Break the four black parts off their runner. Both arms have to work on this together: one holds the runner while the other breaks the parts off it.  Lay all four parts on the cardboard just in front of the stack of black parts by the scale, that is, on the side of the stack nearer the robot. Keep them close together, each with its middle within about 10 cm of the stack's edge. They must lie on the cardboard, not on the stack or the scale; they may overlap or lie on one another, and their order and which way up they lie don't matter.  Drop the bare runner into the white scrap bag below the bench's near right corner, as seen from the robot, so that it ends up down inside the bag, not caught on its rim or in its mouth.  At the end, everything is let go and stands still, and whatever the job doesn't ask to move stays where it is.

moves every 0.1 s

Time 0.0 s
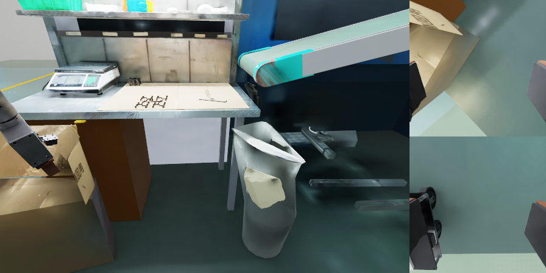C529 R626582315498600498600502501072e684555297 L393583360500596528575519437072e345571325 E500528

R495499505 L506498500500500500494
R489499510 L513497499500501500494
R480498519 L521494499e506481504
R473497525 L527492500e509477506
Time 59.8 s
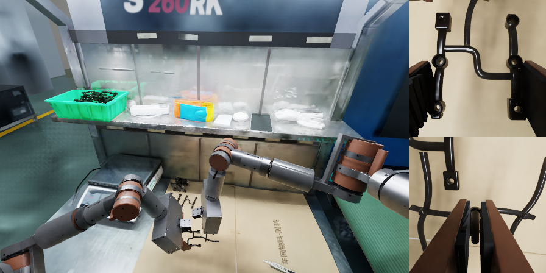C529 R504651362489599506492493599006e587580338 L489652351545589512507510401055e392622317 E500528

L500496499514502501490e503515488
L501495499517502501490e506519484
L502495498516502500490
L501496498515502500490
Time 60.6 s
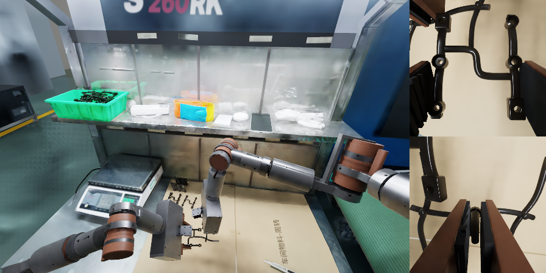C529 R504651362489599506492493599006e587580338 L490650351543583536503538408055e394630310 E500528

hold
L495494500
L490488499
L486484504499498499490e501504495
L483481510499495498490e503505494
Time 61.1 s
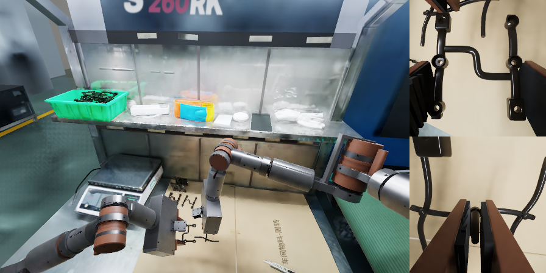C529 R504651362488599506492493599006e587580338 L484645352542583537506538408055e393630310 E500528

L491492522497486496490
L499503533495479495490
L501508538494476494490
L502508540494476494490
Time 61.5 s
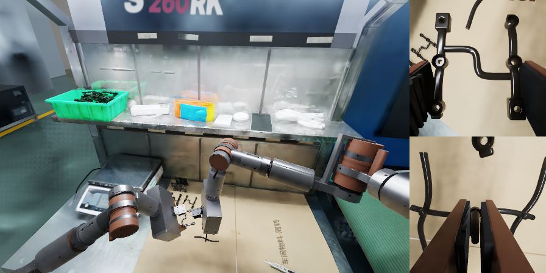C529 R504651362488599506492493599006e588580338 L482646366537583543536530412055e399632309 E500528

R506501493500498498495 L502509541494476494490
R511501486501497497495 L503509541495475494490
R519501476501495495495 L503509540495475494490
R527502468501494492495 L503508539494476494490
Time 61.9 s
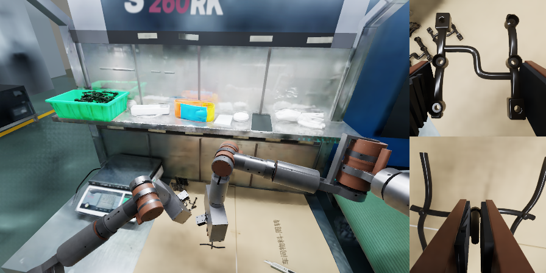C529 R510651354494600507486492599006e591580339 L482651383527583549569518430055e409630309 E500528

R534502460501492490495 L502509541494476494490e518481513
R537502455501491490495 L503508541495476494490e516476517
R538502454501491490495 L501507541495476495490
R538502453501490489495 L502507540494477495490
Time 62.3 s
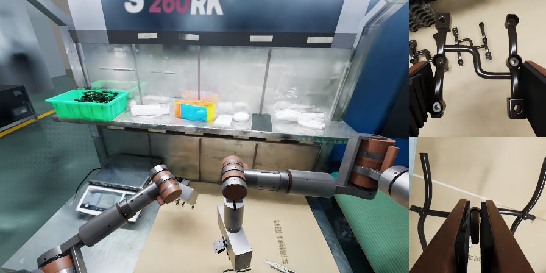C529 R527652336508599509472493596006e597579340 L482655401517585550591506459055e417621314 E500528

R538502453501490489495 L503511532495480495490
R538502453501491489495 L502514525497483496490e511474513
R538503454501491489495 L502522516498492498490e500483512
R538503454501490489495 L500528512
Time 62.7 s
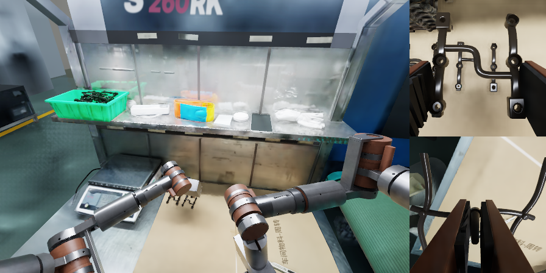C529 R544653317523596514459497591006e596579340 L484662411512586550597499477055e422613319 E500528

R540505455501490489495 L499529506
R542507456501490489495 L500524503
R544509459501490489495 L500517501e496497504
R546510462500489488495 L500513500e494496505
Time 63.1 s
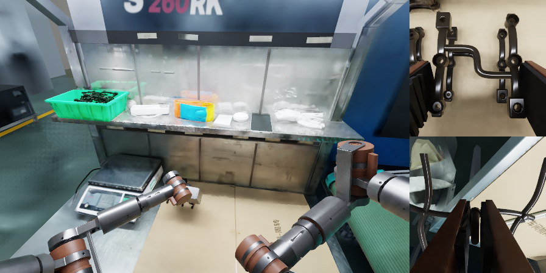C529 R563656300537591521447502584006e592584338 L484672411512586549597499476055e422613319 E500528

R541510469490479487495 L499507501
R534510475480469486495
R532509480477466485495 L500499500500500500514
R533510481476465485495 L500499499500500500512
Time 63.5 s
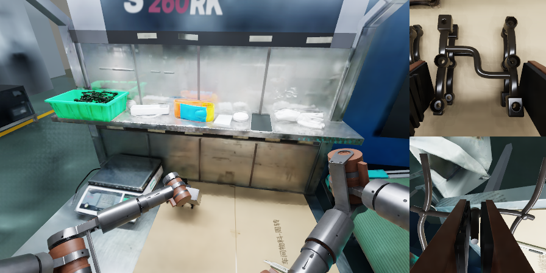C529 R579661290549586516419537546006e591588337 L484673412512586549597500476064e421612319 E500528

R534511483476466485495 L499492496500500500507e490496506
R534511484476466485495 L498486493e486497507
R534512485476465485495 L494475489
R535513486476465485495 L494467483
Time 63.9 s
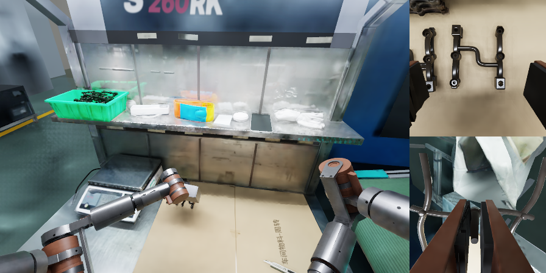C529 R594665284561578516424563483006e591594336 L483665408512586549597500476067e416612321 E500528

R536513487476465485495 L495465481
R536514488476465485495 L495465480
R535514489476465485495 L496473485e489496505
R535514489476465485495 L497482491e491495505
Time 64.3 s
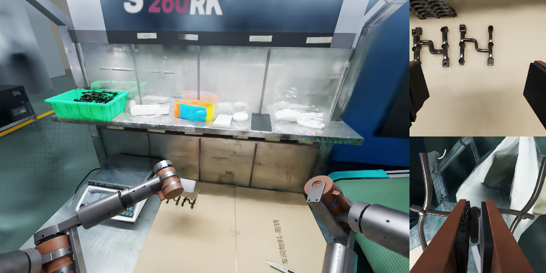C529 R609671280568569524464560429006e587602332 L481653400512586549597500476067e411612322 E500528

R536514489476464485495 L497491496
R536514489476464485495 L500497499
R534515489475465485495e498535479
R533515490475465485495e504537477
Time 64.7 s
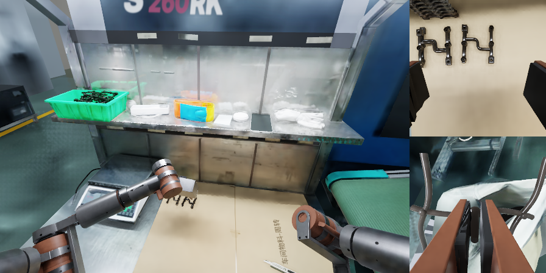C529 R624678277568564537522531407006e584614324 L481651400512586549597500476067e411612322 E500528

R530518493477466485495
R524520497478466486495
R515527507492475490495e505528478
R509533515505484496495e516531477
